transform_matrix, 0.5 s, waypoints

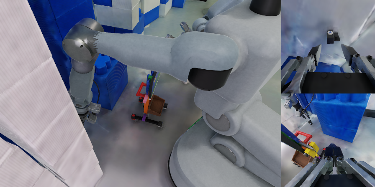R 448 -103 332, 38 72 -59, 84 -53 -11, 2. L 484 464 100, 18 17 -97, -70 71 -1, 48. Camera -143 566 1000, 50 -44 -75, -66 -75 0
right matrix: 0.392 0.838 0.379 0.448 0.450 -0.534 0.716 -0.103 0.803 -0.111 -0.586 0.332; gripper: 0.002
left matrix: -0.686 -0.705 0.183 0.484 -0.683 0.710 0.174 0.464 -0.252 -0.006 -0.968 0.100; gripper: 0.048

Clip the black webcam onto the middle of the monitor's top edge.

right matrix: 0.392 0.838 0.378 0.448 0.450 -0.534 0.716 -0.103 0.802 -0.111 -0.586 0.332; gripper: 0.003
left matrix: -0.654 -0.737 0.172 0.496 -0.712 0.676 0.189 0.478 -0.255 0.001 -0.967 0.055; gripper: 0.049
